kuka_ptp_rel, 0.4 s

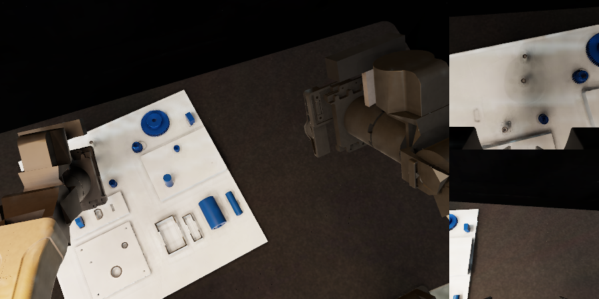R joints 1 71 70 -41 1 0, 333 -248 220, 74 0 -67, 0 -100 1, 73. L joints -12 108 82 -32 -2 -3, 427 161 71, 51 -8 -86, -15 -99 0, 28. Camera 162 16 756, 34 -16 -93, -40 -92 1

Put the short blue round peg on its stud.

L: PTP_REL {A1 -1.14, A2 3.71, A3 3.51, A4 -1.05, A5 0.24, A6 0.66}
L: GRIP(28.8)
